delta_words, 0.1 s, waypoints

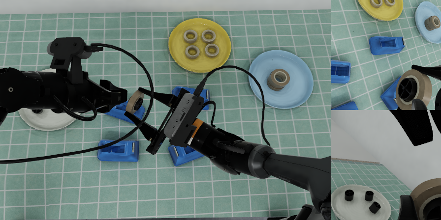R -37 638 254, -85 0 52, 49 -32 81, 50. L -80 576 249, 60 73 33, 80 -52 -30, 30. Camera 858, 3 93 36, 100 -3 0

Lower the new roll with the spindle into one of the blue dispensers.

R left 20 down 5 away 20 ccw 1 tipleft 1 close 5 L left 12 up 4 away 2 tipaway 7 cw 5 tipleft 9 close 1
